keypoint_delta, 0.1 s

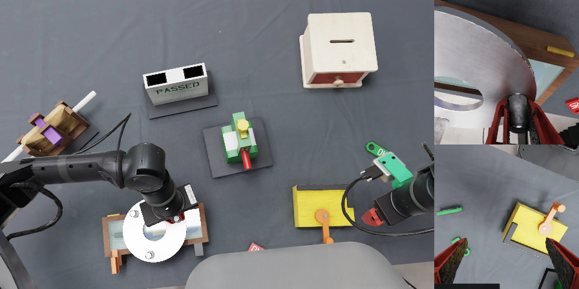R 333 734 38, 1 100 -8, -90 -3 -43, 98. L -85 824 19, 14 94 -32, 92 0 39, 14. Camera 921, 0 98 22, 100 0 0

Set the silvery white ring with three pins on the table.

R501501498 L499497500487500495514500507
